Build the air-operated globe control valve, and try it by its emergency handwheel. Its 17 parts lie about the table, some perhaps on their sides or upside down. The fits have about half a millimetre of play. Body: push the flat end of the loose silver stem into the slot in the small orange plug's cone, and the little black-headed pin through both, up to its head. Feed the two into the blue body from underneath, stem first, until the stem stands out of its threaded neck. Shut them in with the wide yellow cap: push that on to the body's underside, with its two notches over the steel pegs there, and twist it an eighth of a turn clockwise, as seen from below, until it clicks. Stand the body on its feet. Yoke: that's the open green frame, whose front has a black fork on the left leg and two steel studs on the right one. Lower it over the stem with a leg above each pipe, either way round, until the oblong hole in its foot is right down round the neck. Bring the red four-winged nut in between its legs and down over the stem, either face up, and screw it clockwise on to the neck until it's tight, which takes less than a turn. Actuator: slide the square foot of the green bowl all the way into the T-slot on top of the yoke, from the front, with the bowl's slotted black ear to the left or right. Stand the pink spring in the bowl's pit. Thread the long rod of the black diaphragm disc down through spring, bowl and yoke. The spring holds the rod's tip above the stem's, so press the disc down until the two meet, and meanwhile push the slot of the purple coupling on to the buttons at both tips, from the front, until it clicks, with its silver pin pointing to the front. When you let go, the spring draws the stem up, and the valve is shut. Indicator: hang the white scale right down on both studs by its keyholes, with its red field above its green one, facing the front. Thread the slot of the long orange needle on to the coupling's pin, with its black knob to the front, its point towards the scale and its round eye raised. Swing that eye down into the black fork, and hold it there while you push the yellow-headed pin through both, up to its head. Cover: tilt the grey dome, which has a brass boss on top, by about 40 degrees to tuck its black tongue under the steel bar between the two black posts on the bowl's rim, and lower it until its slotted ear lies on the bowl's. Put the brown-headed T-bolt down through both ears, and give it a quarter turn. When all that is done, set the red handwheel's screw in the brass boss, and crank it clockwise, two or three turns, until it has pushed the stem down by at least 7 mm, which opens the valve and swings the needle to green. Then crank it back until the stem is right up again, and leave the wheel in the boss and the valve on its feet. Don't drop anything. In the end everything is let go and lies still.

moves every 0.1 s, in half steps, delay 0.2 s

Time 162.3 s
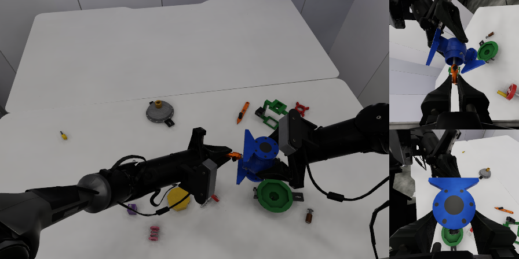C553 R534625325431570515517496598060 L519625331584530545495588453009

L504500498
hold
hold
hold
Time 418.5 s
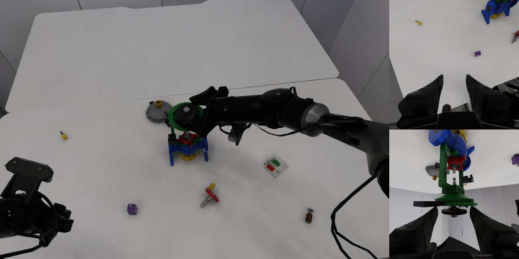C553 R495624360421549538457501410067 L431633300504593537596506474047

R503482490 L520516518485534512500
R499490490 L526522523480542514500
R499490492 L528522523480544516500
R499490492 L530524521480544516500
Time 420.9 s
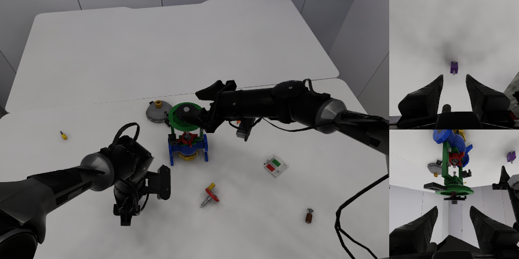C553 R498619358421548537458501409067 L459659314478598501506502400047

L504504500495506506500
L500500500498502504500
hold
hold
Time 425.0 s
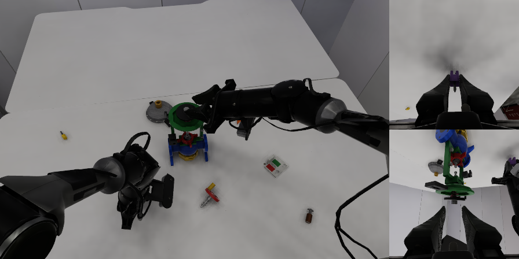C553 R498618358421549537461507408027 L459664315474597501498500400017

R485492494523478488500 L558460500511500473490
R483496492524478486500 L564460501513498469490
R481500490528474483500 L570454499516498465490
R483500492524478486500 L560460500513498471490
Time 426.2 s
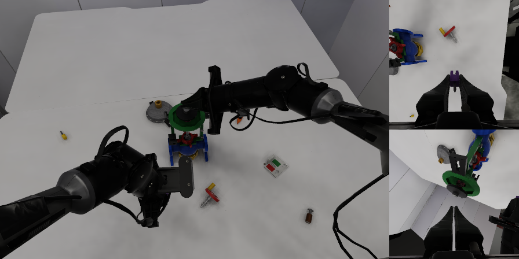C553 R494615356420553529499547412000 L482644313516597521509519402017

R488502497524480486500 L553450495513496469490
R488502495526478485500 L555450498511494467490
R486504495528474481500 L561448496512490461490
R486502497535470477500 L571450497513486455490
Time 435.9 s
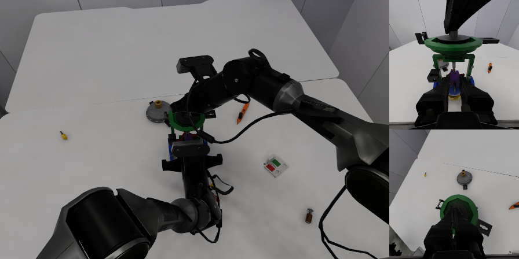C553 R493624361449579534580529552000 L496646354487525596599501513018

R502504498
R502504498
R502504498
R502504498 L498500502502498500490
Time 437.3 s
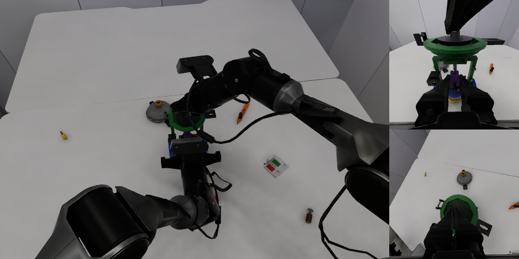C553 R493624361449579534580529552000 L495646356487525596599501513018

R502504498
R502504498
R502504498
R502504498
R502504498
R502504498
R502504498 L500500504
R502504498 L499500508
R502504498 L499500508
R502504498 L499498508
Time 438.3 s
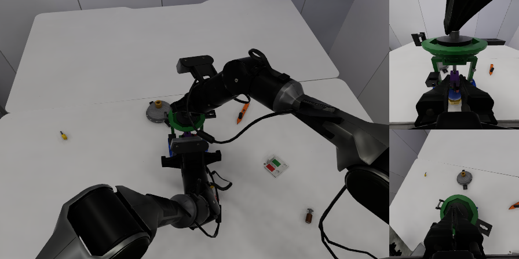C553 R493624361449579534580529552000 L495646357487525596599501513018

R502504498 L499498508
R502504498 L499500508
R502504498 L497498510
R502504498 L497498510
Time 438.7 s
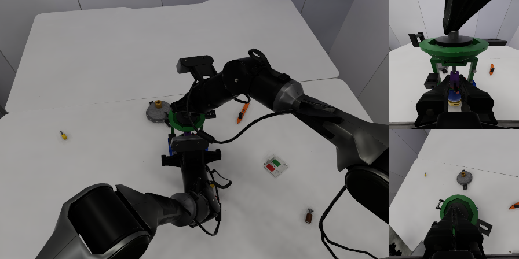C553 R493624361449579534580529552000 L495646358487525596599501513018

R502504498 L497498510
R502504498 L499498508
R502504498 L499498506
R502504498 L499500506
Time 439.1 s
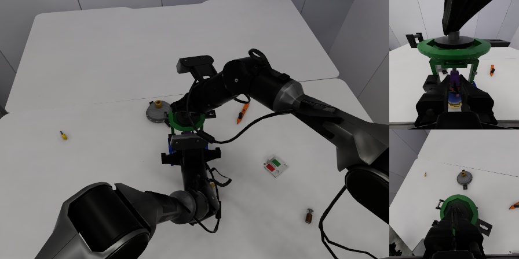C553 R493624361449579534580529552000 L495646359487525596599501513018

R502504498 L499498506
R502504498 L497500506
R502504498 L497500506
R502504498 L497498506
R502504498 L497498506
R502504498 L497500506
R502504498 L500500502500500500517
R502504498 L500500500500500500517
R502504498 L500500500500500500513
R502504498
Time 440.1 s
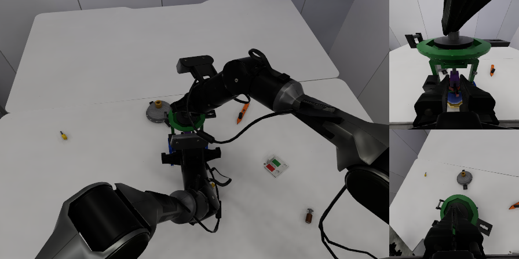C553 R493624361449579534580529552000 L495646359487525596599501513032

R502504498 L503500486
R502504498 L504498476
R502504498 L503498472
R502504498 L503494468
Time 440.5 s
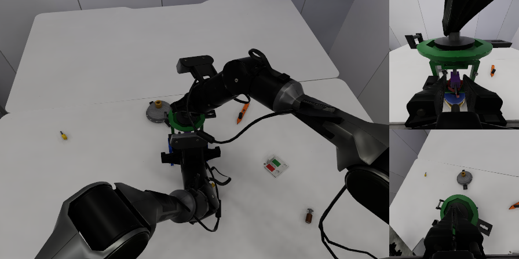C553 R493624361449579534580529552000 L495646359487525596599501513033

R502504498 L501490472
R502504498 L497490474
R502504498 L497490474
R502504498 L497490472
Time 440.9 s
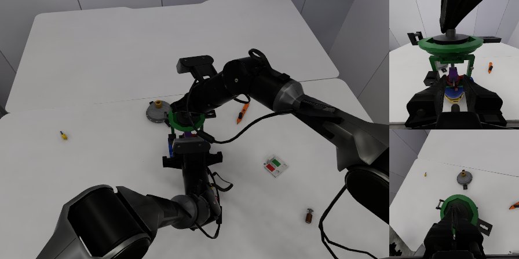C553 R493624361449579534580529552000 L496647356488526596599503512033

R502504498 L496490477
R502504498 L493492485
R502504498 L493494489
R502504498 L493494489
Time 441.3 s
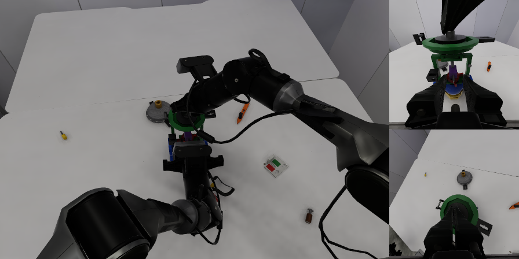C553 R493624361449579534580529552000 L497646353488526596599503511033

R502504498 L493492491
R502504498 L493494491
R502504498 L495494491
R502504498 L499496494
R502504498
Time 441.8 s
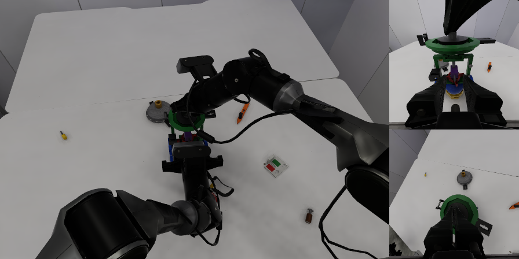C553 R493624361449579534580529552000 L496646352487525596599502513033

R502504498
R502504498
R502504498
R502498498
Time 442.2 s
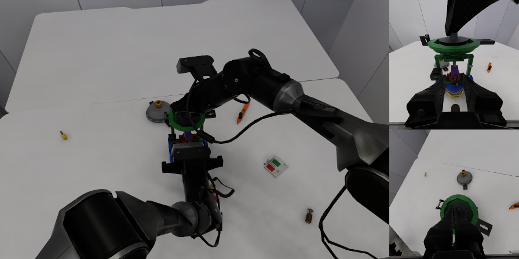C553 R493624361449579534580529552000 L496645352487525596599502513033

R500492500
R500486500500500500500
R500482500
R500476502502500502500
R500470504
R499450506506502503500
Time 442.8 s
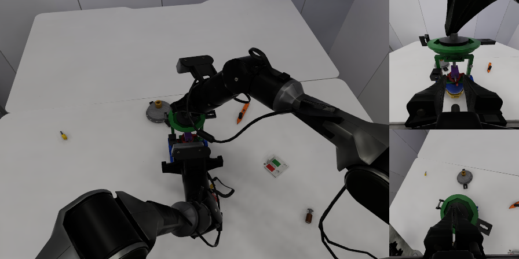C553 R494624360450580532580529552000 L496645352487525596599502513033

R499428506506502503500
R499434508508502505500
R499448508508500505500
R495454514512500505500
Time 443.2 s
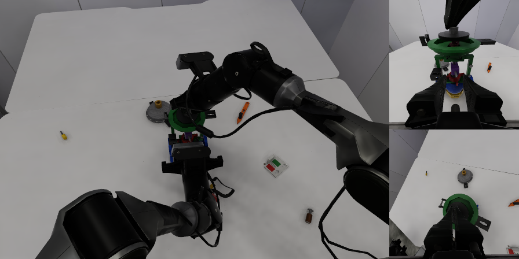C553 R494622359451582530581530551000 L496645352487525596599502513033

R494452517513502507500
R494452517515502508500
R494452517515502508500
R494454517513502507500
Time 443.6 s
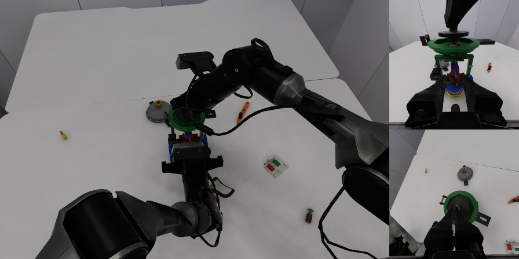C553 R494621358452583528581530550000 L496645352487525596599502513033

R493460513511502507500
R495470510509500507500
R498482504506500505500
R498494502
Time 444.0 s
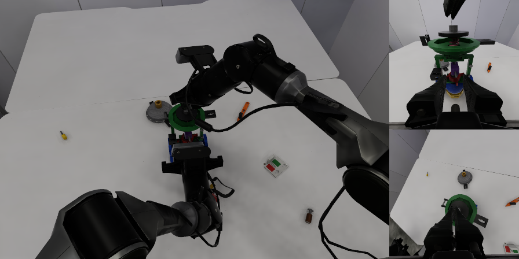C553 R494617360450581532581529551000 L496645352487525596599502513033

hold
R500504498
R500504498
R500504498
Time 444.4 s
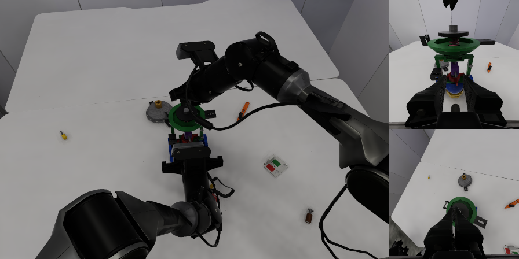C553 R494615360449579534580530551000 L496645352487525596599502513033

R500504498
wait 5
R516496504509492489536 L502492498493512493500
R534490506520486480536 L505484494485522486500
R548486507527480473524 L508482485478532482500
R553484510531478469505 L506484479474536481500
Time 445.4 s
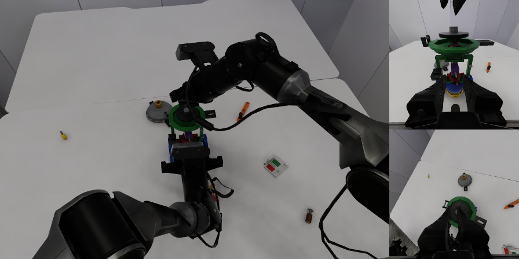C553 R494616360450580534580527554021 L496644351490527596599500510033

R555484512532476467500 L504490464472536483500
R555486514530476465500 L501494454469536485500
R555490512528476465500 L494498441467536489500
R555494510526476464500 L487502430467536491500
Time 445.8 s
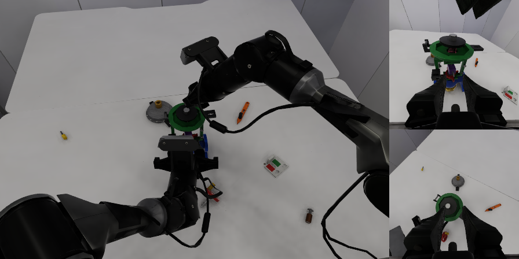C553 R502613361458581541574505567035 L496640347511540591599490493033

R554502508522478464500 L478508423466532494500
R549508509520478466500 L472514419466530498500
R539508508515484473500 L477514433472522501500
R535512508511486475500 L468516436474518503500
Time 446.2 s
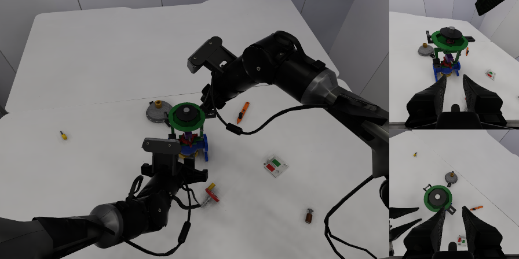C553 R511612362468583546560480577035 L493639334531555578595481476033

R534516506511486475500 L459518433473516505500
R534518506509484473500 L451520429473516507500
R536524506507484471500 L449518426475516507500
R536526504507484471500 L445516428475516507500
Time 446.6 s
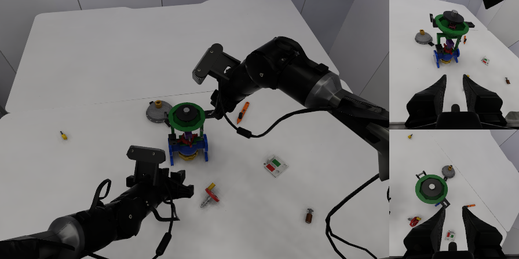C553 R516615362474584548549469581035 L487640323536565567593477471033

R536532502505484470500 L443514430475514505500
R536536502503484470500 L438506435477510506500
R534536502501482470500 L432500443481508508500
R534536502501484472500 L427498448481506508500
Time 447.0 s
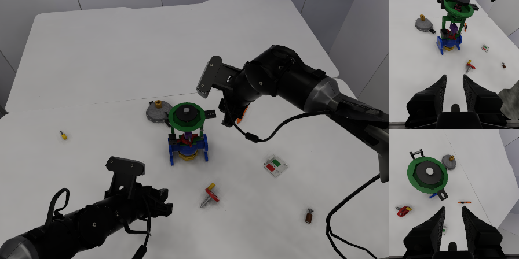C553 R520619362482586548537461584035 L479640314539572557592476468033

R534540502499484470500 L422496460485500508500
R536546500499484470500 L419494469489496511500
R536548500497484470500 L418492477491492513500
R536554498495484469500 L414492479490490515500
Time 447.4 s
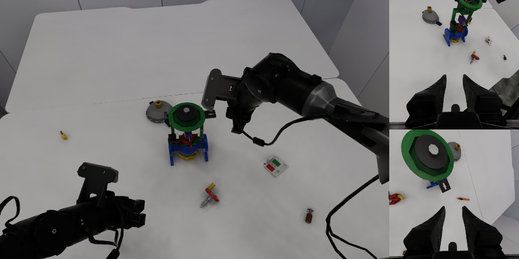C553 R524624361489588547522456587035 L466638307537577552592476470033

R534552498495482469500 L414490481490486515500
R536552498495482469500 L413486483492486515500
R537550496493482469500 L413482483494484515500
R537550496493484471500 L414482479494482517500
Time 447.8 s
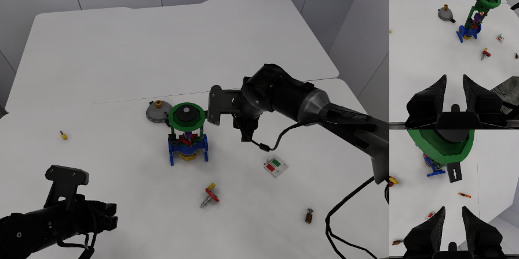C553 R529631360498590544506456590035 L452636304527581552596483477033

R537550496493484471500 L416482477492482517500
R539550494493484471500 L417482471490480517500
R539548492493482469500 L417482465490478517500
R537546492493482471500 L420482461490476517500
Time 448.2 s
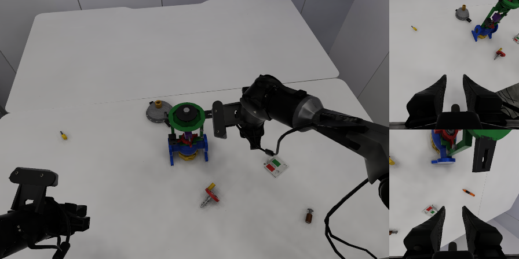C553 R534638359507591542490459591035 L438632301514584553599491488033

R541552490489478467500 L447488472491484511500
R546558487488474465500 L471494485493492505500
R550560483486472460500 L488498495496496502500
R552558483484472460500 L494498497
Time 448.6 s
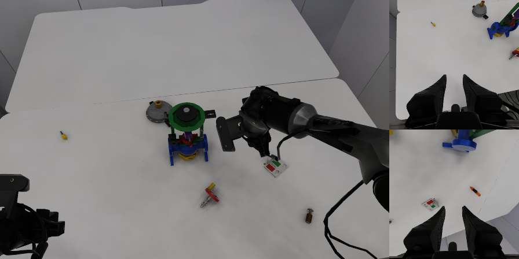C553 R540645357516591539473466590035 L427630297501586551600499499033

R537540490489482473500 L494498497
R533536489489482475500 L496498498
R535534488491484475500
R537534488489482475500
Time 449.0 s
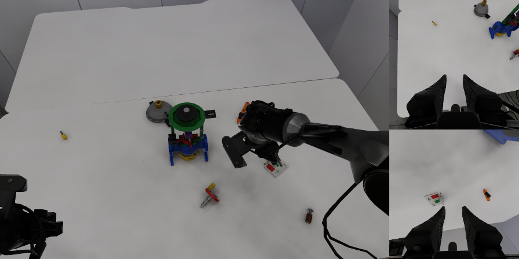C553 R546652354526590536456478587035 L427630296501586550600500499033

R529526491492488481500
R523522494494490483500
R523520494493490485500
R523522494493490485500
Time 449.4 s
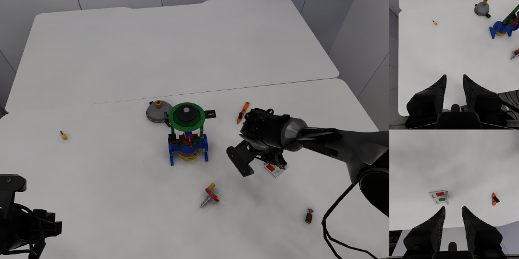C553 R550656352531589534447487584035 L426630296500587550600500500033

R523520492492490485500
R523520494493492485500
R523520492493492485500
R521518494493494485500
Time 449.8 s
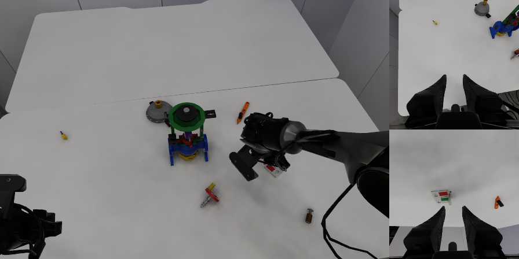C553 R552658351534588533441492581035 L426630296500587550600500500033

R517514496495496489500
R512510497497498492500
R510508499499498494500
R510506499
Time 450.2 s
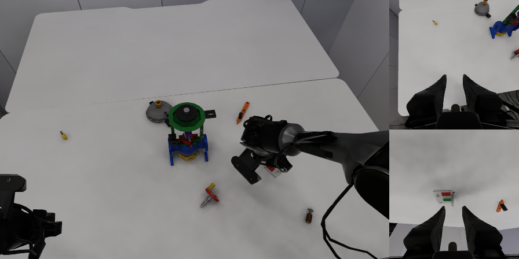C553 R553660351536587533438496579035 L426630296500587550600500500033

R510508499
R508506499
R508506499
R506504499
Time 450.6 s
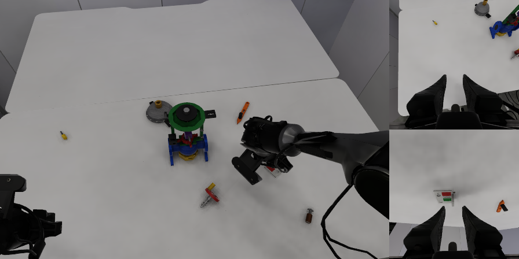C553 R554660351537587533438497578035 L426630296500587550600500500033

R506502499
R504500498
hold
hold
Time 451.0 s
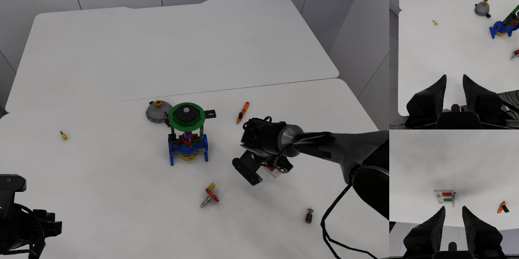C553 R554661351537587533437498578035 L426630296500587550600500500033

R506510501500502498487
R508520503498502498487
R510524505498502500493
R505522507
R501518508
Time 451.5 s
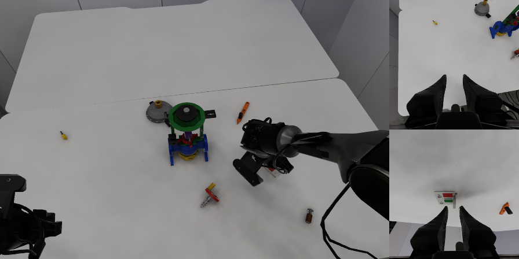C553 R555663351539586532438500578023 L426630296500587550600500500033

R497518508
R497518508
R499518508502498502500
R497512508
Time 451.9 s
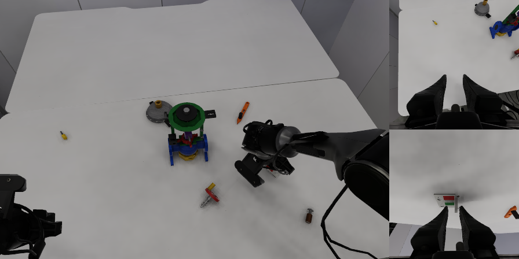C553 R557666351540586531438501579022 L426630296500587550600500500033

R495506506
R493502505
R493500505
R494500503
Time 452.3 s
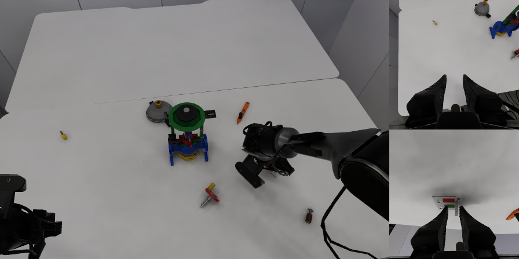C553 R558667352540586531438501578022 L426630296500587550600500500033

R492502503
R494500503
R496500502
hold
hold
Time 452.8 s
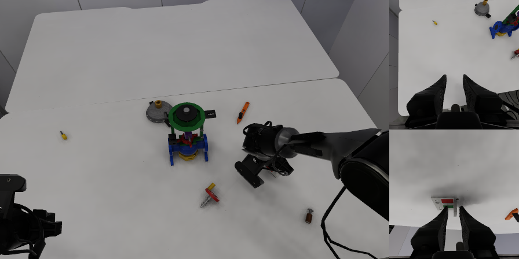C553 R557668352539587531438500578022 L426630296500587550600500500033

hold
hold
R500500500500500500477
R500500500500500500477
R500500500500500500492
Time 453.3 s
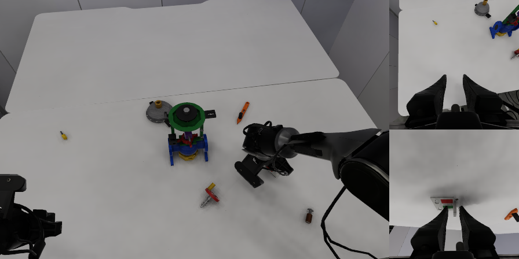C553 R557668352539587532438499578015 L426630296500587550600500500033

R500500500500500500495
R500500500500500500495
R500500500500500500495
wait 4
R485466488499502506495
R472430477499502510495
R457420465499506526495
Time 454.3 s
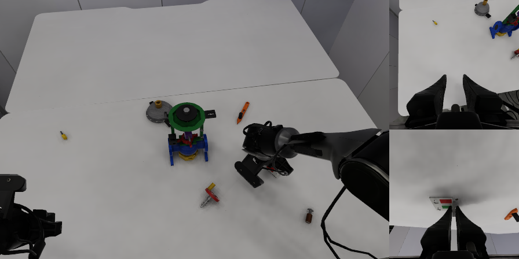C553 R557667352538587532438499578005 L426630296500587550600500500033

R444428456498506538495
R437438451497508546495
R433444451499506548495
R426442454501506550495
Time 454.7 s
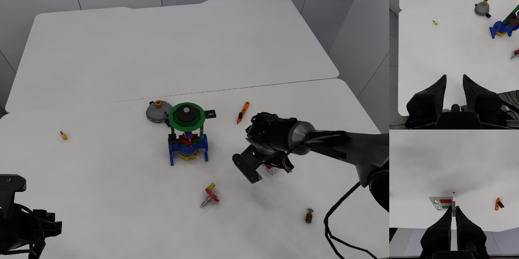C553 R551656348527591531442490581005 L426630296500587550600500500033

R426440456501506552495
R428436458503506553495
R430434458503506553495
R430436458503508553495
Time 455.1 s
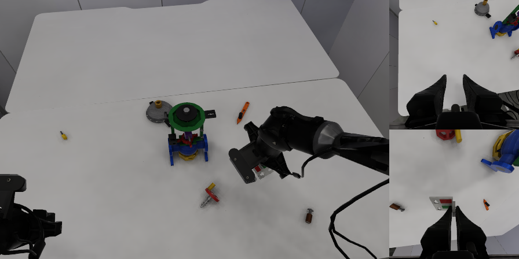C553 R541647341504595530450476583005 L426630296500587550600500500033

R432436461503508553495
R435442463503512551495
R439444466501514550495
R443454468499518550495
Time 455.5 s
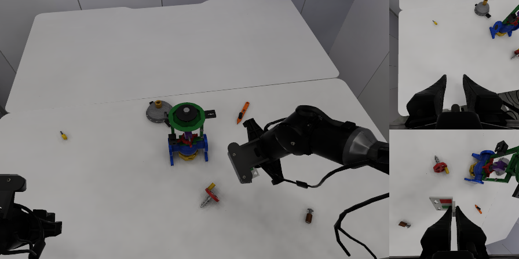C553 R530637333477592532466461586005 L426630296500587550600500500033

R447460470495522550495
R452470475493526548495
R456474479491528545495
R463484486489532543495
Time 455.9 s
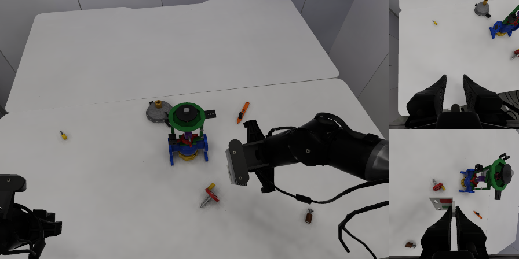C553 R524632329461586534483457589005 L426630296500587550600500500033

R469490489488534541495
R477500494486536537495
R482506496486538535495
R492514501485542531495
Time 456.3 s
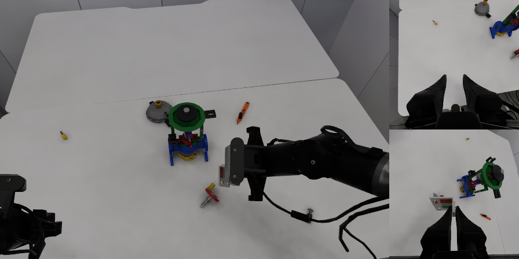C553 R519632326450579536507462592005 L426630296500587550600500500033

R499520506485544527495
R505524511485546525495
R507526513486546523495
R506526519488548523495
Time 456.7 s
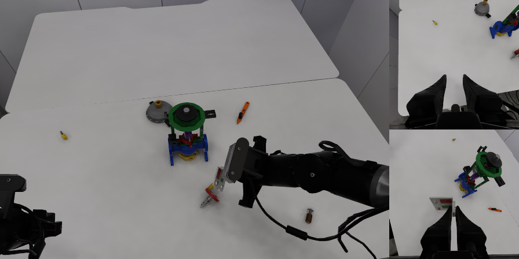C553 R519637326448574542536474590005 L426630296500587550600500500033

R504522523492548523495
R499516528495546526495
R495510532497544526495
R486502539499544528495
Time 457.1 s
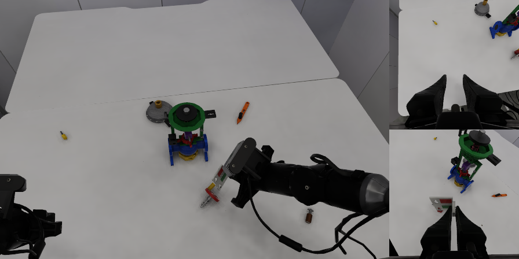C553 R521641328451572549558484580005 L426630296500587550600500500034

R479496544503544530495
R472488553507542531495
R465480565513542531495
R468476571515544528495
